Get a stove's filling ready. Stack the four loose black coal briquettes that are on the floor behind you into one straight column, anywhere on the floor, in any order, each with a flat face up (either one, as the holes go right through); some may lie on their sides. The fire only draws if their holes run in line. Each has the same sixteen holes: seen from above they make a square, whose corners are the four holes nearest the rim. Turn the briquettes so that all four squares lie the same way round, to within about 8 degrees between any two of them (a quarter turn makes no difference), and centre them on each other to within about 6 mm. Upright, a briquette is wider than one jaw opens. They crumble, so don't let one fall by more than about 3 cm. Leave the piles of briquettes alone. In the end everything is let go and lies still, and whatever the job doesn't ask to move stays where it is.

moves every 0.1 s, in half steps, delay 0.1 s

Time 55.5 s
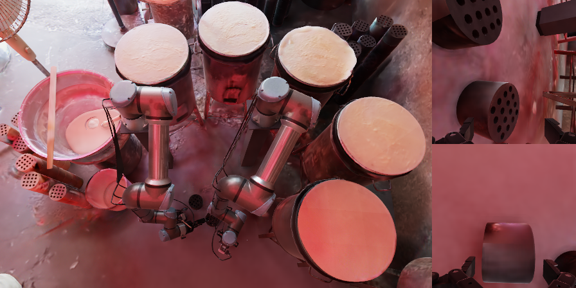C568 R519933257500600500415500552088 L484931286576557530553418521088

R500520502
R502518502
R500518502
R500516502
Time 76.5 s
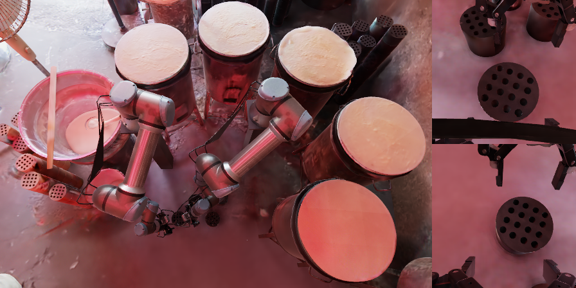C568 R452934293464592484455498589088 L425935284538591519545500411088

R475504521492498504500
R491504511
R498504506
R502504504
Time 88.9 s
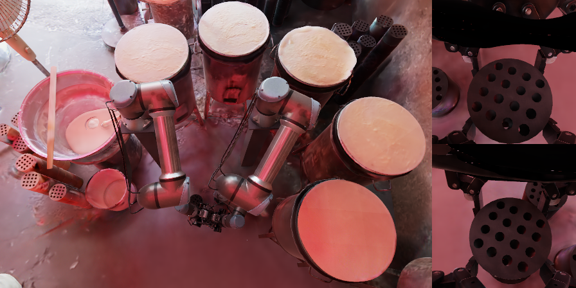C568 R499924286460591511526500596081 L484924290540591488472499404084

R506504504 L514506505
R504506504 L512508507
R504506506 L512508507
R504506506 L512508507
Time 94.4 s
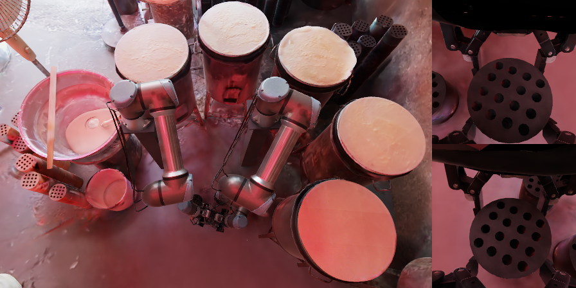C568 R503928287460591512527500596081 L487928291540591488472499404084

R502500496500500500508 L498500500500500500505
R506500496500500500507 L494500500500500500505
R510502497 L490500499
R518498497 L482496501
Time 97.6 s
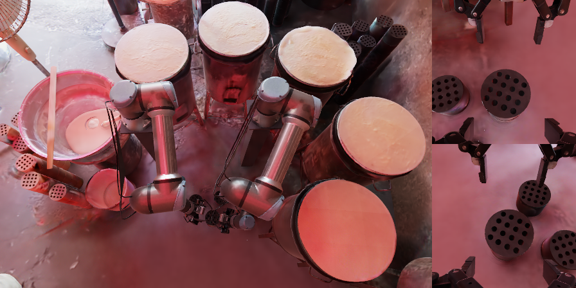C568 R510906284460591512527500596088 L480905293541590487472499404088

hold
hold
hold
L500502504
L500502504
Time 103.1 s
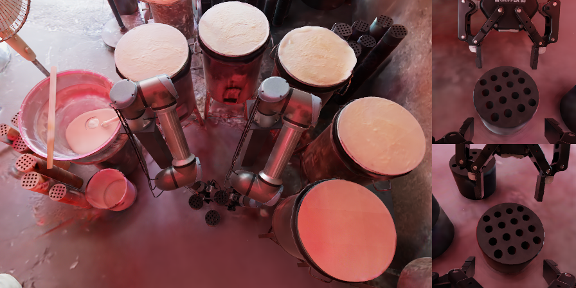C568 R521943322447583518531500595088 L499940328553583482469499405088

R496514502 L504526504
R496514502 L504524504
R496512502 L504522504
R496512504 L504520504
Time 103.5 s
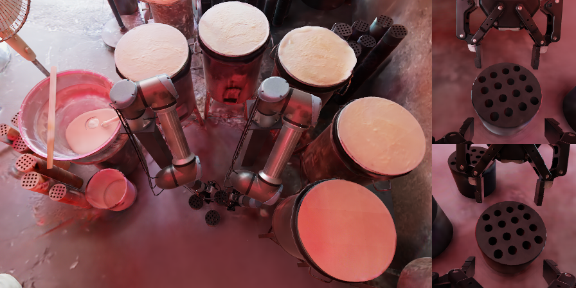C568 R520945322447583518531500595088 L500943328553583482469499405088

R496510504 L504518504
R496510504 L504518504
R496508502 L504516504
R496508502 L504514504
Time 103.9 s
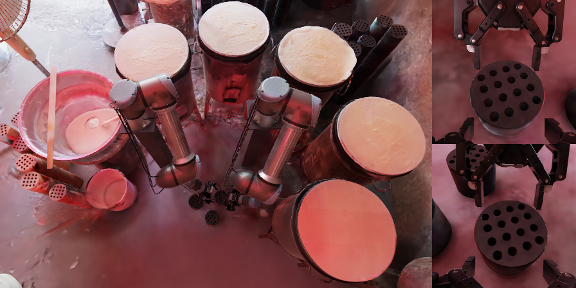C568 R519946322447583518531500595088 L500945328553583482469499405088

R498508502 L504512502
R498506502 L504512504
R498506502 L504508502
R496504502 L506506504
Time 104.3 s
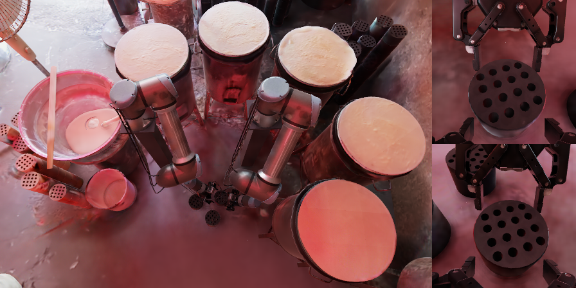C568 R519947323447583518531500595088 L501946328553583482469499405088

R494502504 L506506502
R494502504 L506504502
R492502504 L508504502
R492502502 L508504504
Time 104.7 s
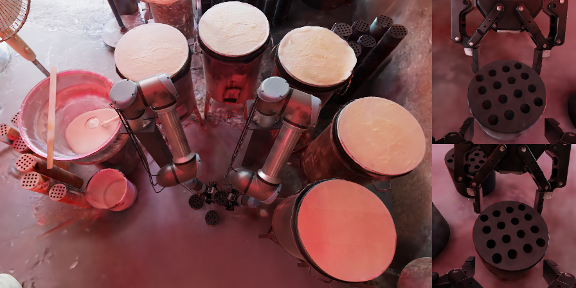C568 R518947323447583518531500595088 L502946327553583482469499405088

R492502502 L508504504
R494502502 L508504504
R494502502 L506502502
R494500502 L506502502
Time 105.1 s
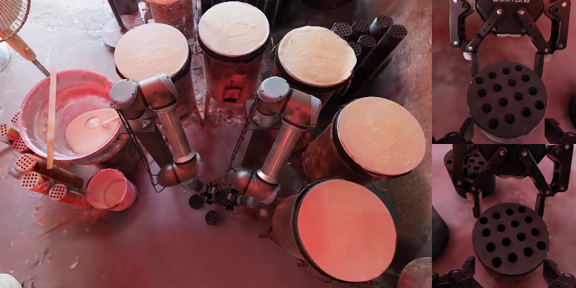C568 R517947323447583518531500595088 L503947327553583482469499405088

R496500502 L504502504
L504502502
L502502502
hold
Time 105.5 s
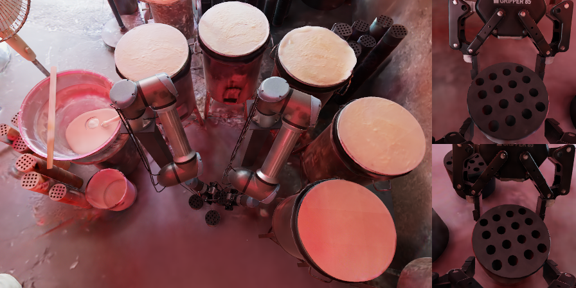C568 R517947323447583518531500595088 L503947327553583482469499405088

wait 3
R500498502500500500473 L500498502500500500472
R500494500500500500473 L500494502500500500472
R500490500500500500473 L500490502500500500472
R498486498 L500484500
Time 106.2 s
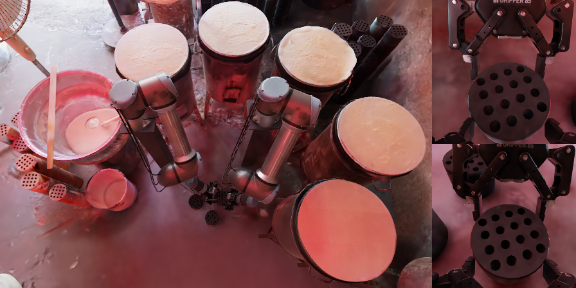C568 R517947324447583518531499595083 L503947328553583482469500405085

R502474498500500502478 L502476498500500500476
R500468496500500502479 L504470494500500500477
R500462494498500502479 L504464492500500500477
R500458496498500502479 L504460492
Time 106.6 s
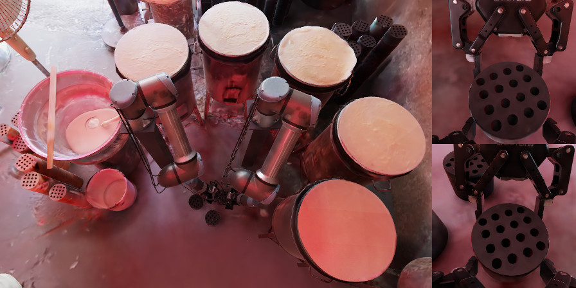C568 R517945324447583518531499595082 L503945328552583483469500405084

R498466494 L502468492
R498476496 L504476492
R498486496 L504484492
R496492496 L504490492
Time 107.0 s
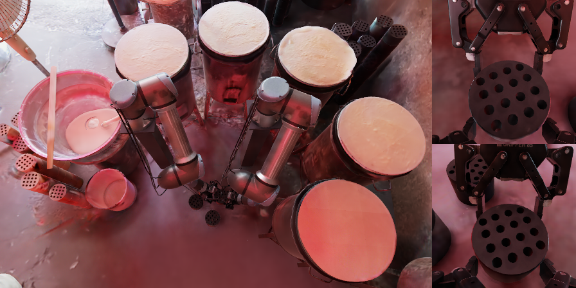C568 R518941324447583517531500595081 L503941328552584483469501405083

R496494496 L504492492
R496496494 L504494492
R498496496 L504494492
R498498496 L504496492
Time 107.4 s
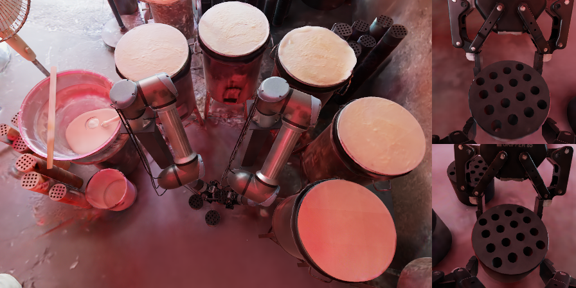C568 R518940324447583517531500595081 L503941328552584483469500405083

R498498496 L504496492
R498498496 L504496494
R498498498 L504496494
R496498498 L504496494
R496498498 L502496494
L502498494
L502498494
L504498494
L504498496
L504498496
L504498496
R498488498500498500490 L502486494
R496476498500496500490 L502474492498496498490
R496464498500494500490 L502462492498494498490
R496456496500492500490 L501454490498492498490
R496452496500492500490 L501450488498490498490
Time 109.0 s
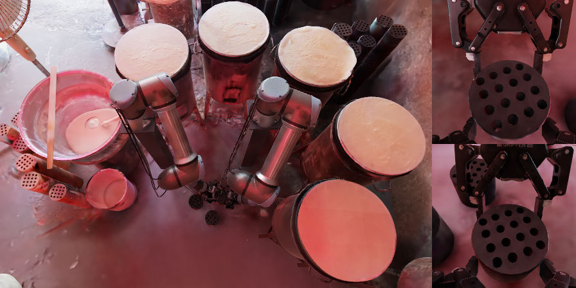C568 R518937324447583516529500596081 L503938328552584484470500405083

R496450496502490500490 L501448488498490498490
R496450496500490500490 L501448488498490498490
R496450496500490502490 L501448490500490498490
R496460498500492502490 L501458490500492500490
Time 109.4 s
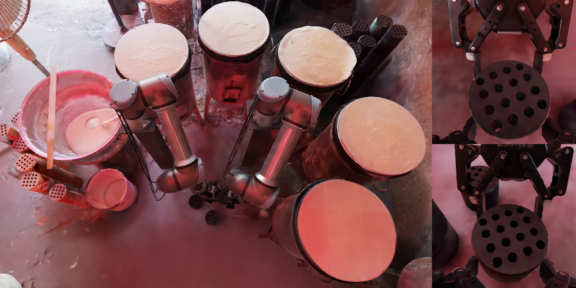C568 R518932324446583514525500597081 L503932327553583486474500403082

R496460496500490502490 L501458488500490500490
R496460494500488500490 L499458484500486500490
R494458492500484500490 L499456482500484498490
R493456490500482500490 L497454478500482498490
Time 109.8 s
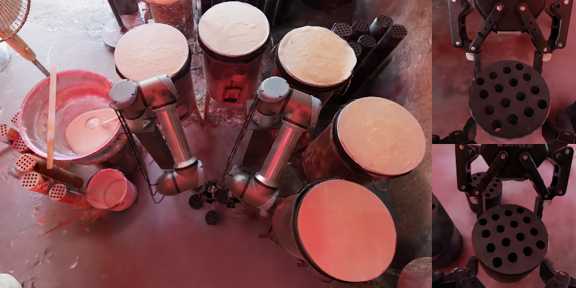C568 R517927323446583512521500598081 L502927326554584488478500402082

R491456488500482500490 L497454478498480498490
R491454488500480500490 L497452478498480498490
R493460490500482500490 L497458480498482498490
R491460488500482500490 L497458478500480498490
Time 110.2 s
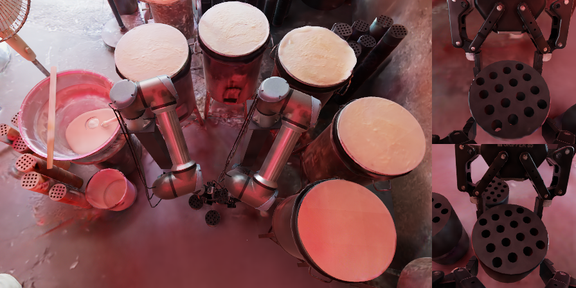C568 R517921322445583507513500599081 L502922324555584492486500401082

R491462488500480502490 L497458476500480498490
R491460486500480502490 L497458474500478498490
R489460485500478502490 L497456474500476498490
R489458485500478500490 L496456472500476498490
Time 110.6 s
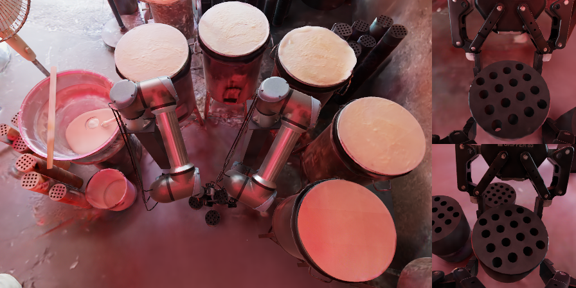C568 R516917321444583503504500600081 L501917321555583497495500400082

R489462485500480500490 L497460474500478500490
R489464483500480500490 L494462472500478500490
R487466479500480500490 L494464468500478498490
R485468475500478500490 L492466464500478498490
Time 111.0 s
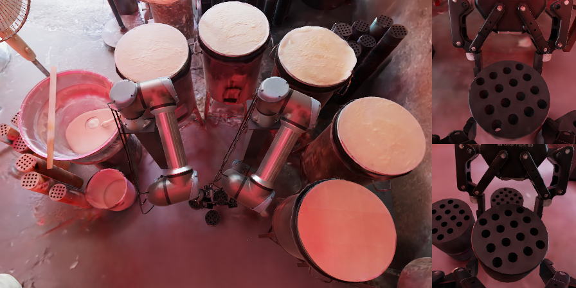C568 R515912319445583498495499600081 L500913318555584503504500400082

R485468473500478500490 L492466462500478498490
R483468473500478500490 L490466462500478498490
R482468471500478502490 L490466462500478498490
R482474469498480502490 L490472460500480498490
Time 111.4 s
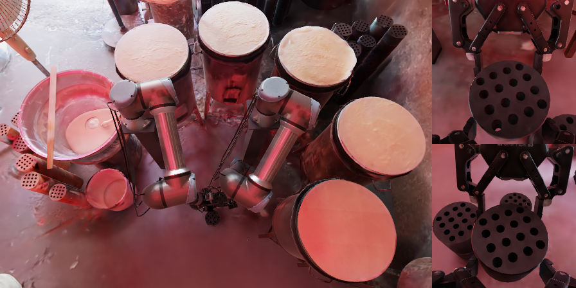C568 R514909316445583493486499599081 L499909314554584508513501401082

R480478465498482502490 L490478456500480498490
R480484463498482500490 L488482457500482498490
R480486461500484500490 L488484455500482498490
R480488459500484500490 L485486453500484498490
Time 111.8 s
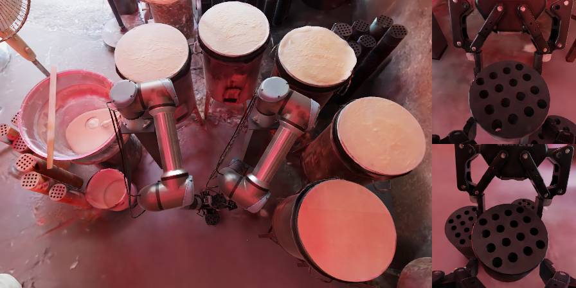C568 R512906313446583488478500598081 L497907309554583512521500402082

R478488459500484500490 L485488453500484498490
R478488459500484500490 L485488453500484498490
R480490461500484500490 L488490457500484500490
R480494459498486500490 L486492455500486500490
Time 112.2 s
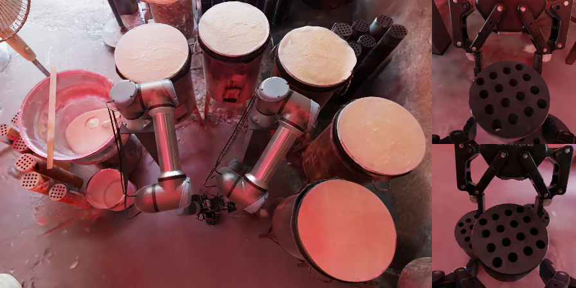C568 R510905308447583485472499596081 L495905304553583516528501404082

R478496457498486500490 L486496455498486500490
R478498457498488500490 L486498455500488500490
R478500457498488500490 L486500455500488498490
R480500459500490502490 L486500457500490498490
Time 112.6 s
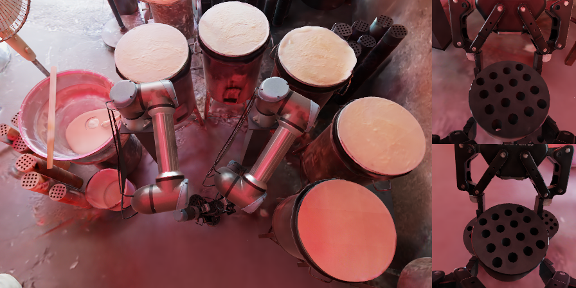C568 R508905304448583482466500594081 L493905299552583518533500406082

R480500461500490502490 L488500461500490498490
R480500465500492502490 L488500463500492500490
R482500467500492500490 L490500466500492500490
R484500469500492500490 L490500470500492500490
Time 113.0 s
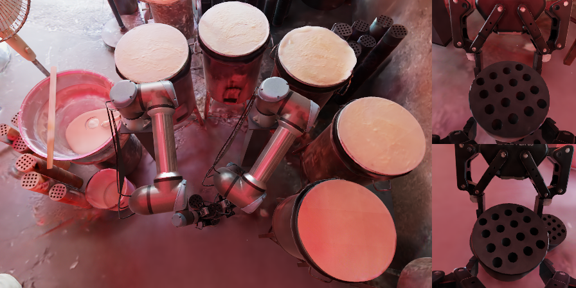C568 R506905300448583480463499593081 L492905294551583520536500407082

R485500473500494500490 L491500472500492500490
R485500475 L493500474500494498490
R487500477498496500490 L493500478
R489500481 L495500482
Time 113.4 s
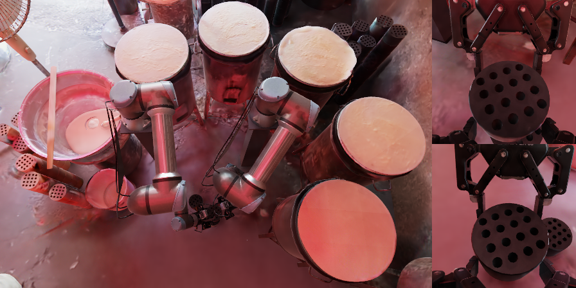C568 R505905297449583479461499592080 L491905291551583522539500408082

R489502483498496500490 L495502484500496498490
R491502484 L497502486
R491504484 L497504486
R491504486 L497504488
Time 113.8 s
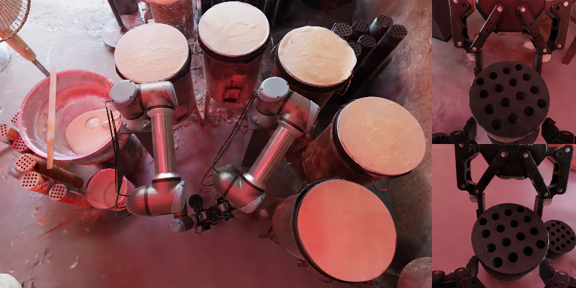C568 R504905296449583477459500591080 L490905289551583522540500409082

R491504486500498502490 L497504490500498500490
R491504488 L497504490
R491504490 L498504492
R491504490 L500506494
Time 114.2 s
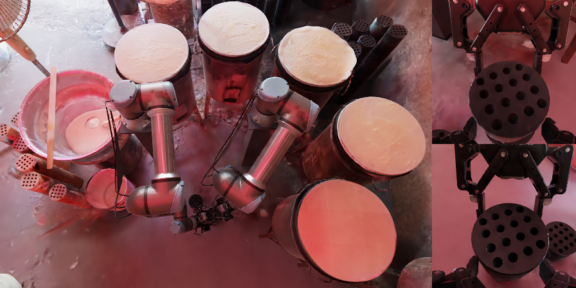C568 R504906294449583477458500591080 L489906288550583523541500409082

R494504492500498500490 L500506494500498500490
R494504492 L500506494
R494504492 L500506496
R492504492 L498504496500498498490
